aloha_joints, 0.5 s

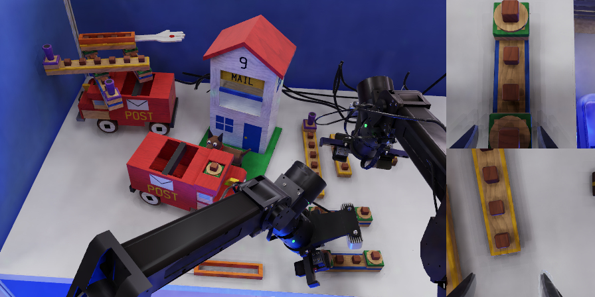R joints 0 135 122 -54 4 11, 553 -322 73, 37 -8 -92, -22 -98 0, 45. L joints -50 153 138 -43 21 35, 354 -218 36, 0 -61 -80, -100 1 -1, 44. Camera 8 -6 701, 68 -4 -73, -2 -100 3
[-0.870, 2.674, 2.407, -0.752, 0.369, 0.612, 0.52, -0.002, 2.353, 2.137, -0.935, 0.068, 0.186, 0.52]

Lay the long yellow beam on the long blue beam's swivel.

[-0.836, 2.503, 2.214, -0.736, 0.369, 0.618, 0.52, 0.086, 2.334, 2.102, -0.923, 0.073, 0.187, 0.52]
